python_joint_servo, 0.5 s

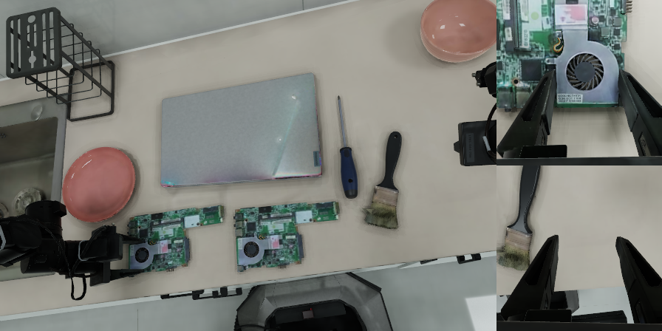R joints 7 88 -63 33 -7 14, 316 -315 158, 37 -5 -93, -14 -99 0, 44. L joints 13 118 -53 26 -36 109, 273 301 20, -2 -57 -82, -100 3 0, 50. Camera 143 -42 720, 36 12 -93, -15 -97 -18
right.servo_j([0.123, 1.543, -1.094, 0.573, -0.128, 0.239])
right.gripper.move(0.044)
left.servo_j([0.222, 2.062, -0.918, 0.453, -0.636, 1.899])
left.gripper.move(0.050)

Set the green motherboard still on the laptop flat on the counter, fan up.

left.servo_j([0.222, 2.069, -0.914, 0.445, -0.639, 1.901])
left.gripper.move(0.066)
